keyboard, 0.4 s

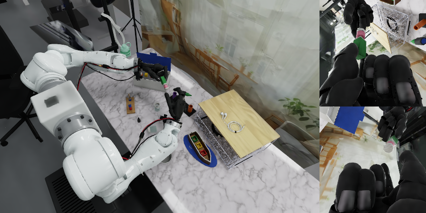R 56 668 589, -50 -55 67, -81 3 -58, 35, tips -3 -121 194, 16 -156 193, 11 -119 114, 15 -111 103, 21 -115 96. L 13 639 665, 48 11 -87, 86 14 49, 16, tips -22 142 199, -17 156 197, -11 118 119, -7 114 105, 2 117 92. Camera 964, 0 80 60, 100 0 0

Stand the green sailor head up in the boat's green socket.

R> a6 r5 i7 e11 l10 x2 L> d2 f1 w2 k12 q3 j10 x16
